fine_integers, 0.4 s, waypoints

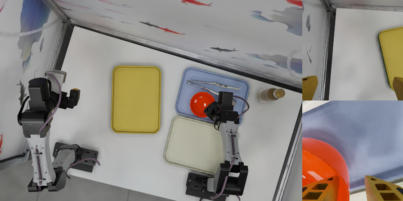R 320 -254 48, 7 10 -99, -50 -86 -12, 30. L 275 355 321, 49 0 -87, 0 -100 0, 94. Camera 255 1 1543, 4 2 -100, 22 -98 -1
31986,-25363,4756,-29218,7916,-563,3045,27468,35532,32114,30341,-23,7971,9400

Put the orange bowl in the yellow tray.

31917,-24577,4754,-29101,7820,-489,3052,27472,35532,32128,30340,-25,7980,9400
